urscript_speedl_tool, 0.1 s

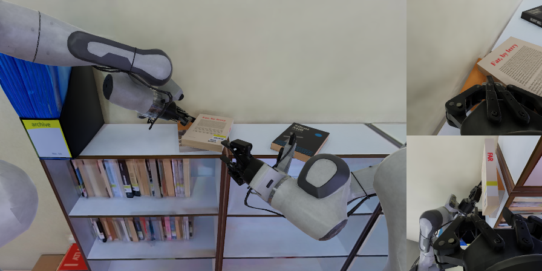R 69 380 566, -59 -2 81, -2 100 1, 54. L -39 378 779, 67 54 51, 50 18 -85, 0. Camera 715, 0 50 87, 100 -1 0

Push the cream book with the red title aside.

speedl(in_tool([0.000, 0.000, 0.000, -0.01, 0.03, 0.01]), a=5) # right
rq_move(96) # right
speedl(in_tool([0.000, 0.000, 0.000, 0.00, 0.00, 0.00]), a=5) # left
rq_move(255) # left
